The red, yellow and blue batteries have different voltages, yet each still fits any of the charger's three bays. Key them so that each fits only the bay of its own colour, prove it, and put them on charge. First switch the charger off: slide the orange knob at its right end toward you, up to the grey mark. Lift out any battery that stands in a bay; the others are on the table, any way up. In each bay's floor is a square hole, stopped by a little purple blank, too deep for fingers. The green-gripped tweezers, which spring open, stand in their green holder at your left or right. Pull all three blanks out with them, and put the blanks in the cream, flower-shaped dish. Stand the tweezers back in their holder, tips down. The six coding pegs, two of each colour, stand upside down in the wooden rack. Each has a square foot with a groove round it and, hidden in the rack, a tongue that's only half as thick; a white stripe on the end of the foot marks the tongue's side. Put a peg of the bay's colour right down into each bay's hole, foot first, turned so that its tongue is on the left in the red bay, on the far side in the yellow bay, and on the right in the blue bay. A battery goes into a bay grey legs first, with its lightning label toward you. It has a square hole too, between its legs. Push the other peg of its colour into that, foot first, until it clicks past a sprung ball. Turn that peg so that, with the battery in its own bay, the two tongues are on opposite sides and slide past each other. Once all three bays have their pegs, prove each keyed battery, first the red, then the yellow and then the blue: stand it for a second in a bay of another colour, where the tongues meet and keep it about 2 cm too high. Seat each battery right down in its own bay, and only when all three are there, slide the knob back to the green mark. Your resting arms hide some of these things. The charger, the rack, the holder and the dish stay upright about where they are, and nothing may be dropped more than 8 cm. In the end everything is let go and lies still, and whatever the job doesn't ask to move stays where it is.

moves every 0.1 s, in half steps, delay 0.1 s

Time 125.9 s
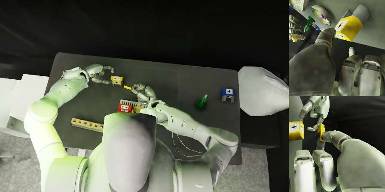C569 R486759360406502533476427436002e589729282 L454778385564577493512499599054e401702303

L528532497
L518516497502500500460
L506504500502500500460
L498500500500500500472
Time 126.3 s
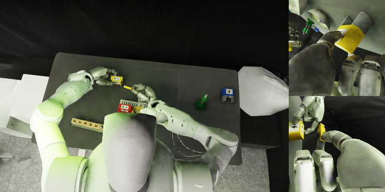C569 R486759360406502533476427436002e589729282 L459785384564576493512499599030e405706304

L500500498500500500473
L500500500500500500473
R548490506493502516500
R597482514485504531500
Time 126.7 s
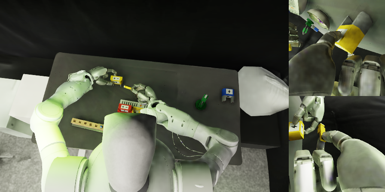C569 R488758360406499533479425437002e590729280 L458785384564576494512498599029e405706304

R615506517483504533500 Le494512492
R611526515484504535500 Le492514492
R611542515484506535500 L498470500
R609550515486504535500 L500440500
